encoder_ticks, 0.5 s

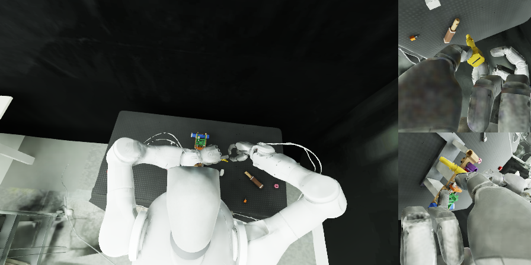R joints 135 -47 -72 102 -50 -4 11, 414 -177 208, -28 50 -82, -96 -8 27, 20, tips -41 -82 195, -38 -108 194, -21 -77 97, -3 -80 91, 17 -87 79. L joints 97 -19 -34 95 -122 -30 -21, 393 -130 211, 27 -50 -82, 44 -70 57, 16, tips -41 88 191, -40 111 192, -20 80 100, 0 82 92, 19 85 84. Camera 52 -12 1242, 43 2 -90, 10 -99 2
3582,1519,1226,3208,1481,1999,2173,20,-41,-82,195,-38,-108,194,-21,-77,97,-3,-80,91,17,-87,79,3155,1833,1663,3127,662,1708,1812,16,-41,88,191,-40,111,192,-20,80,100,0,82,92,19,85,84

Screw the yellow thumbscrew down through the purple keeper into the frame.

3492,1694,1354,3229,1782,1932,1763,20,-41,-82,195,-38,-108,194,-21,-77,97,-3,-80,91,17,-87,79,3275,1753,1678,3321,876,2060,1693,0,-41,88,192,-40,111,192,-20,80,100,0,82,92,19,85,84
